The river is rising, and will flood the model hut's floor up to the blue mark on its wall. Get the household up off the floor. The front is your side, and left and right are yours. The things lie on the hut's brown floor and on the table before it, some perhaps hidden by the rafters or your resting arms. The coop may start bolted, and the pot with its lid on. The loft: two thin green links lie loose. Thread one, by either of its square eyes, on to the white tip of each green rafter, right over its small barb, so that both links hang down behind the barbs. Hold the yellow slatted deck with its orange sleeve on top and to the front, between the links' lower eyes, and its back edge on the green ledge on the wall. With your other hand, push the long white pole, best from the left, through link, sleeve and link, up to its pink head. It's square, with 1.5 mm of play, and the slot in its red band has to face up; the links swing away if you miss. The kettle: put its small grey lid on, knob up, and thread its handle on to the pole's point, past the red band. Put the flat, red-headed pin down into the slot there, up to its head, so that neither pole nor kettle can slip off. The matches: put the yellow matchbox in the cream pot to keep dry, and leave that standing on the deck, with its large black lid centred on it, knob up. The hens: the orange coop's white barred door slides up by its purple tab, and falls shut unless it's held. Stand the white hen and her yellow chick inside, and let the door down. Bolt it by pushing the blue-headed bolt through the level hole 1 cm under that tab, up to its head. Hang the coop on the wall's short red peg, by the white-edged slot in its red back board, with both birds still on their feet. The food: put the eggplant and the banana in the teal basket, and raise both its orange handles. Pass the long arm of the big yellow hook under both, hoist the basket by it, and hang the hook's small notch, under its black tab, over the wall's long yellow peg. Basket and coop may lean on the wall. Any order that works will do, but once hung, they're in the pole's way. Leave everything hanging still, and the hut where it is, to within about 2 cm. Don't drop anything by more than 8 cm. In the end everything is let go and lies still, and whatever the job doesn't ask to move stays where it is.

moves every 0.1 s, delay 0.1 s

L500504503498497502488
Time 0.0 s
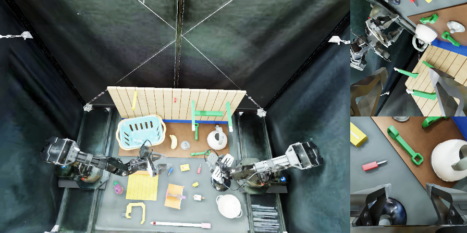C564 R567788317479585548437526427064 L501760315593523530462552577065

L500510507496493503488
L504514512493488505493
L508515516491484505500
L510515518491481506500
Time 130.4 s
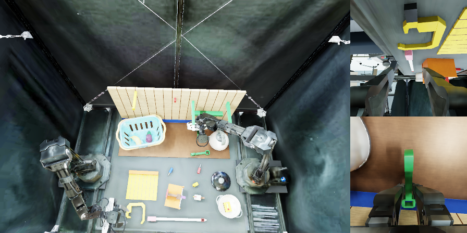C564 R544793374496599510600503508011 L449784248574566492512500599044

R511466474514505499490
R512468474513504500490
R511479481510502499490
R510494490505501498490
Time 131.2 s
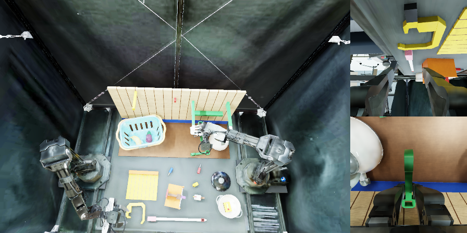C564 R547778365496595529600504502011 L449784248574566492512500599044

R503506497
R503505498
R502505498
R501504499
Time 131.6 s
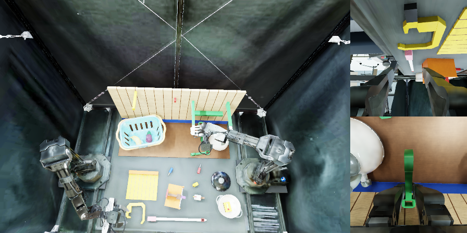C564 R548779365497596529600503502011 L449784248574566492512500599044

R500502499
R501503500
R500502500
hold
hold
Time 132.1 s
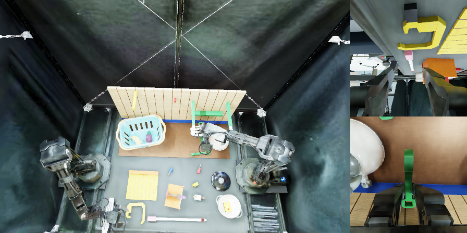C564 R548780365497596529600502502011 L449784248574566492512500599044

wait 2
R501501499
R501502497501500496490
R504502494504501492490
R504502490508500487490
R503498489512500485490
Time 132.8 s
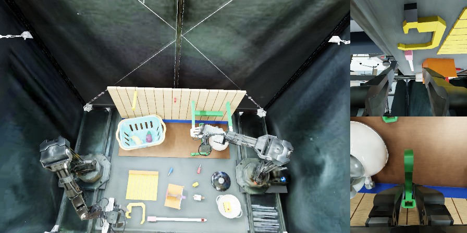C564 R550781363504595531600495501011 L449784248574566492512500599044

R501493491517500483490
R498486493523499484490
R493477494529499486490
R486469493534497490490
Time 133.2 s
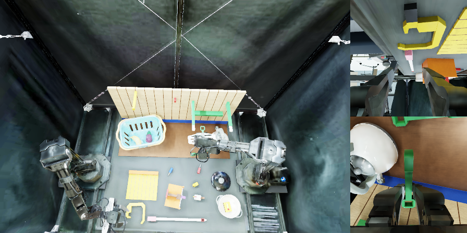C564 R551780359523583550597475496011 L449784248574566492512500599044

R478462491537496494490
R472456486539494499490
R467452479540492505490
R466451473539490509490
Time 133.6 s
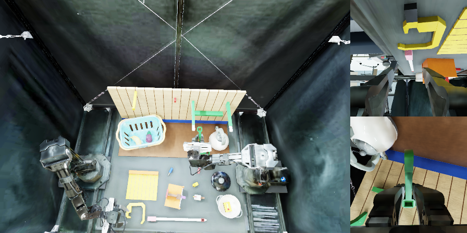C564 R544768353525552582595473487011 L449784248574566492512500599044

R465452468536488513490
R468456466531488514490
R473461467526488514490
R480468472520490512490
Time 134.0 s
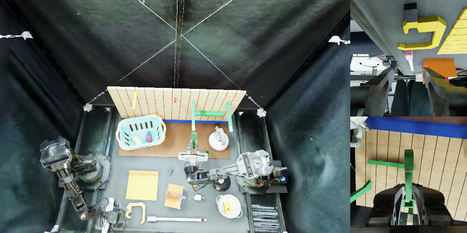C564 R533755342508517598599492493011 L449784248574566492512500599044

R487478481513494509490
R493487491506497505490
R496491498503499503490
R498493500
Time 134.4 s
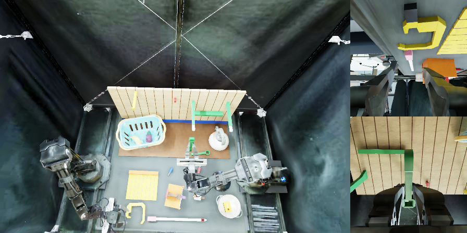C564 R529749336500504600600500500011 L449784248574566492512500599044

R498493500
R498494500
R498494500
R499495500
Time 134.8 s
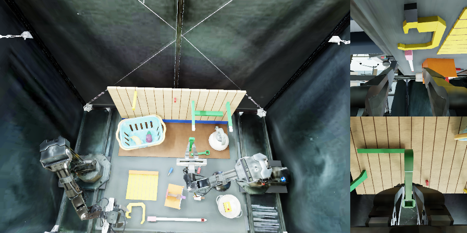C564 R529749335500503600600501500011 L449784248574566492512500599044

R500497500
hold
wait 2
R502492506505501499490
R506480513516501499490
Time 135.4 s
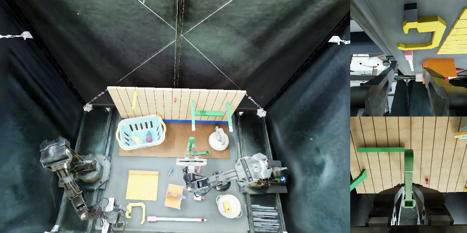C564 R528748335500501600600502500011 L449784248574566492512500599044

R508477516519502498490
R508488513513502498490
R505498508506502498490
R503503503502501498490
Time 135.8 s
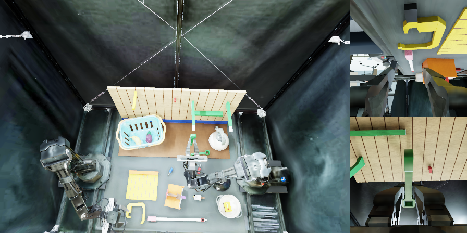C564 R530741339501485599600503499011 L449784248574566492512500599044

R503503503
R502504503
R502504503
R502503502
R502502502
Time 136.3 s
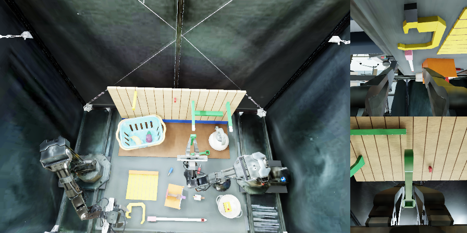C564 R530741339501484599600501499011 L449784248574566492512500599044

hold
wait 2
R501500502
R500500503
R500500505
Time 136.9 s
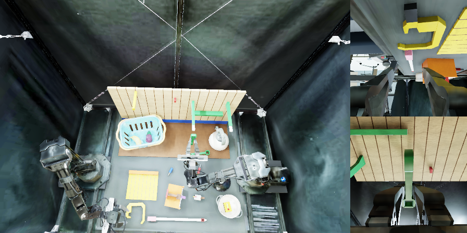C564 R531742339502484599600501498011 L449784248574566492512500599044

R500499505
R499500505
R499500505
R499499505
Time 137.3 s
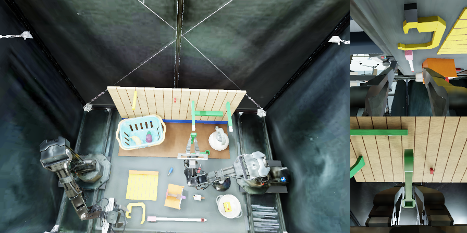C564 R531742341502484599600500498011 L449784248574566492512500599044

R499499504
R500499502
hold
hold
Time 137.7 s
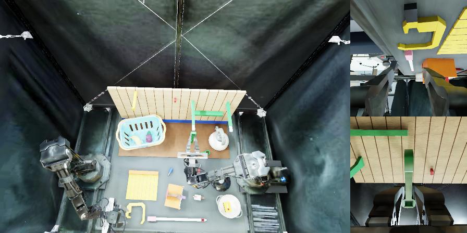C564 R531742343502484599600500498011 L449784248574566492512500599044

R499498500
R499498500
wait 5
R500498500
hold
hold
hold
R501500502
R502500505501500499490
R502500509
R502501511
R501501507
R501501507
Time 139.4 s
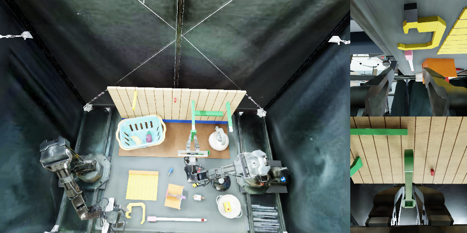C564 R531741345502483599600500498011 L449784248574566492512500599044

R501501507
R501501508
R501502506
R501501505
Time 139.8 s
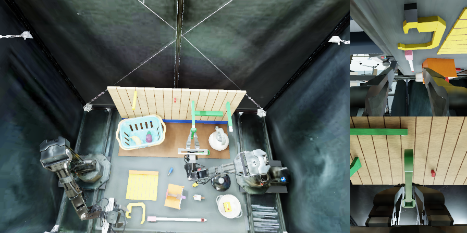C564 R531741348502483599600500498011 L449784248574566492512500599044

R501502505
R501502506
R501501506
R501502505
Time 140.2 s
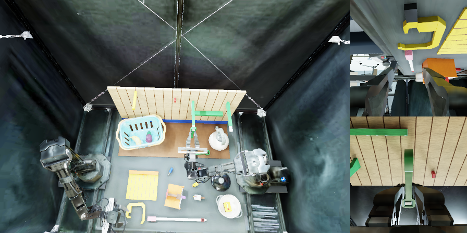C564 R531741349501483599600500498011 L449784248574566492512500599044

R501501504
R501502505
R501501505
R501501505
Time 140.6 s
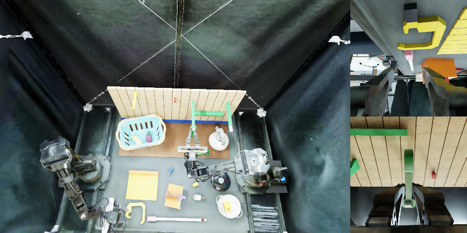C564 R531741351501483598600500498011 L449784248574566492512500599044

R501501505
R501502504
R501503503
R501505501
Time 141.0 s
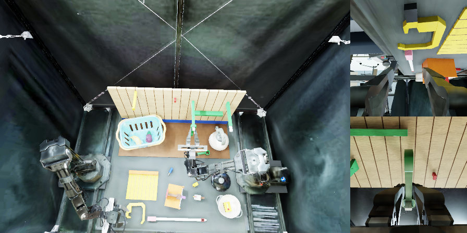C564 R531741352502483598600500498011 L449784248574566492512500599044

R500506500
R500507500
R501507500
R500506500
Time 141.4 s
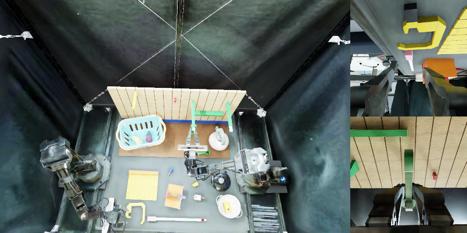C564 R531741352502483598600501499011 L449784248574566492512500599044

R500506500
R500506500
R500506500
R500505500
R500504500
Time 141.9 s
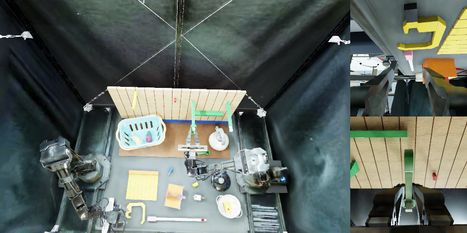C564 R531742352501483598600501499011 L449784248574566492512500599044

R500503500
hold
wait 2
R500500500500501500516
R500501500500501500516
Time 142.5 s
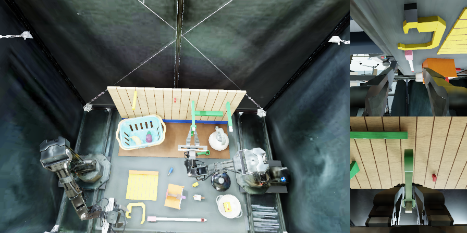C564 R531743352502483598600500498012 L449784248574566492512500599044

R500500500500500500512
hold
hold
hold
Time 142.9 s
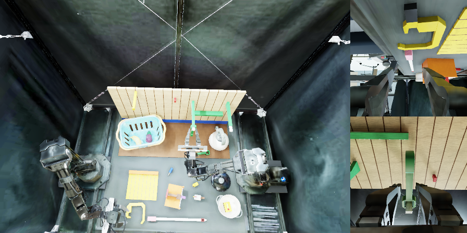C564 R531743352502483598600499498025 L449784248574566492512500599044

hold
R500500498
R500500495
R499500492
R499501491
R498501490
R497501490
R498501491
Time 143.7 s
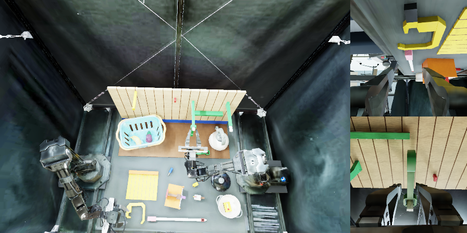C564 R532743351503483598600499497025 L449784248574566492512500599044

R498502491
R497502491
R497502491
R497501491
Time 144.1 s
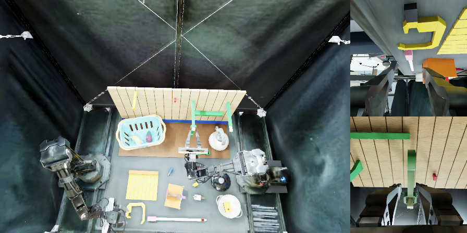C564 R532744349503483598600499497025 L449784248574566492512500599044

R497501491
R497501491
R497501491
R497501490
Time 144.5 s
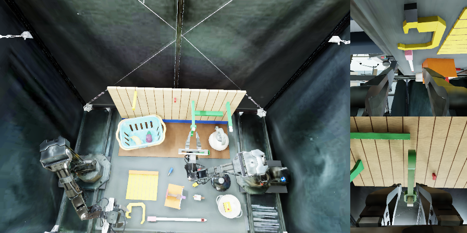C564 R532744348503483598600499497025 L449784248574566492512500599044

R497500492
R497500494
R497500496
R497500496
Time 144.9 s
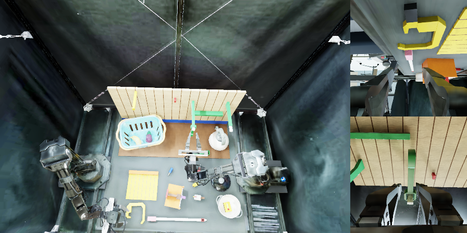C564 R532744346503483598600499497025 L449784248574566492512500599044

R497500495
R498500496
R499500498
hold
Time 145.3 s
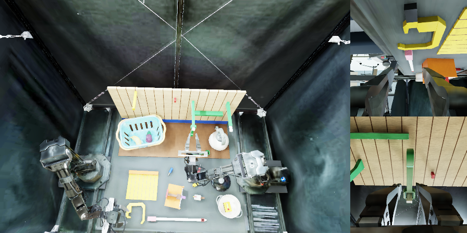C564 R531744345502483598600500498025 L449784248574566492512500599044

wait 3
R497507492495498501500
R492524473484495502500
R487539452474491503500
R488536451475491503500
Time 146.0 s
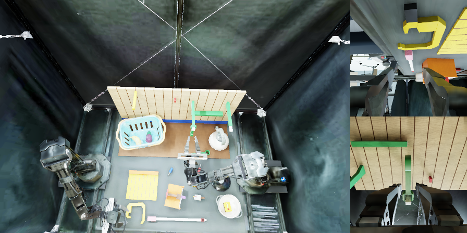C564 R530750340499494600600501501025 L449784248574566492512500599044

R494519470485495502500
R499504491494499501500
R501497502
R501496503
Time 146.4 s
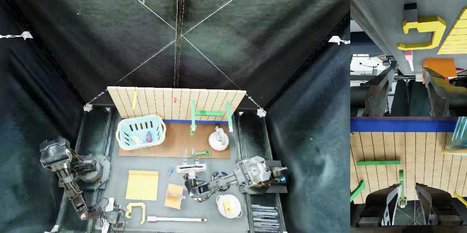C564 R527758329493510599600502507025 L449784248574566492512500599044

R501496503
R501496503
R501497503
R501498503
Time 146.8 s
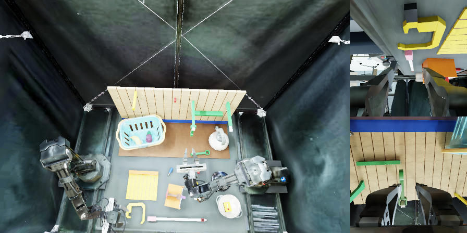C564 R527757330492511599600503507025 L449784248574566492512500599044

R501499502
hold
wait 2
R502501502499501500500
R506506507496503500500
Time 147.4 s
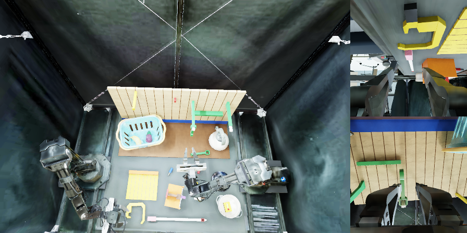C564 R527757330493511599600504507025 L449784248574566492512500599044

R513513513491506500500
R521521521486510500500
R530529524482514501500
R537535525478517502500
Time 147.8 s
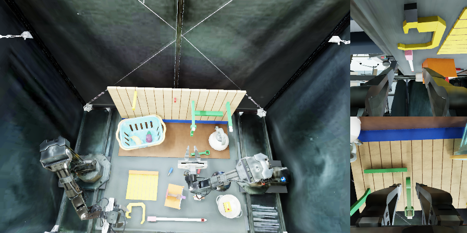C564 R532761335501523597600505497025 L449784248574566492512500599044

R542540522475520504500
R545542516472523506500
R546544509471525509500
R543543501470527513500
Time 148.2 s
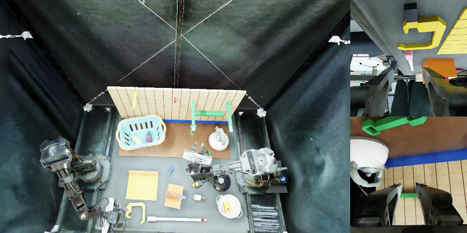C564 R546774343521553582595507471025 L449784248574566492512500599044

R538542494470528516500
R532538487471530518500
R524532483472531520500
R515526481474531522500
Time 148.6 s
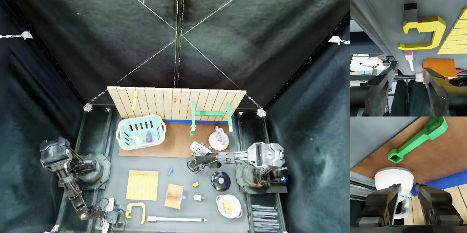C564 R558786342529583548577509437025 L449784248574566492512500599044

R507521481477531523500
R500515483480531523500
R496510485483529522500
R493506489486527520500
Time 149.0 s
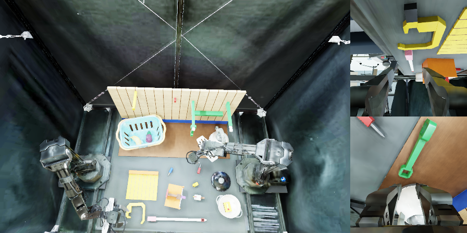C564 R560791338515598516547508412025 L449784248574566492512500599044

R491503492488524518500
R491502495490521515500
R493502497492517511500
R496503497495511506500
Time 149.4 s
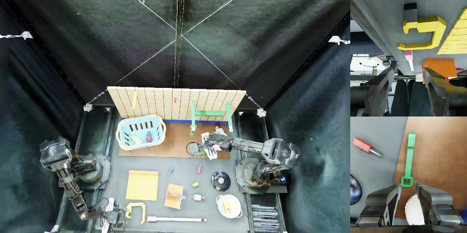C564 R557791337495600503521504402025 L449784248574566492512500599044

R498503497497506503500
R500504496498503501500
R501505496
R501505496
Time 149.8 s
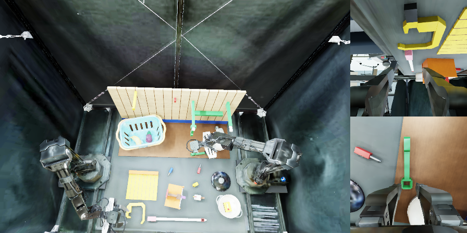C564 R556791337491600501515503401025 L449784248574566492512500599044

R501505496
R501504497
R501503498
R500503499
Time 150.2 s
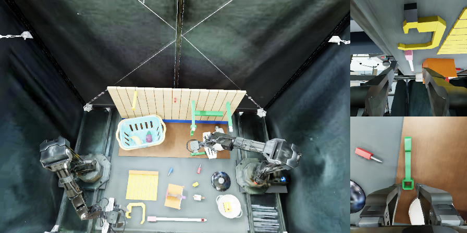C564 R556791337490600501513502401025 L449784248574566492512500599044

R500502499
R501502499
hold
hold
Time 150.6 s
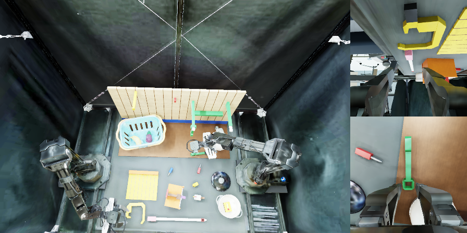C564 R556792337491600500513501401025 L449784248574566492512500599044

R493511499
R483532497
R478539496
R483524496
R490508498
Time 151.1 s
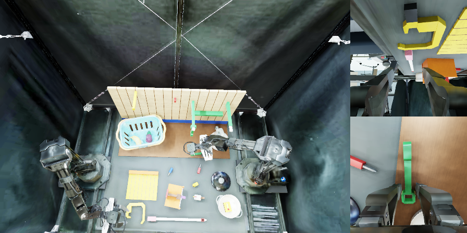C564 R553802336492600499512500401025 L449784248574566492512500599044

R493499500
R494499500
R494499500
R494498501
R495499500
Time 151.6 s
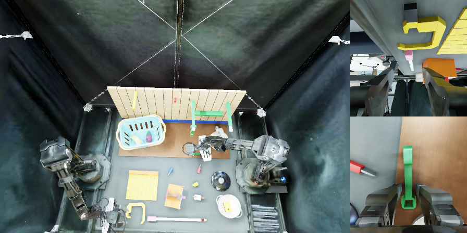C564 R552803336492600500512501401025 L449784248574566492512500599044

R496499499
R497499499
hold
hold
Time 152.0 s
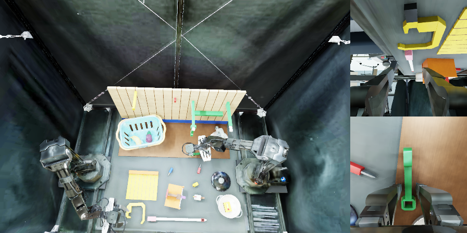C564 R551803336491600500512501401026 L449784248574566492512500599044

hold
R499499500500500500474
R500499500500500500474
R500499501500500500487
R501499501500500500489
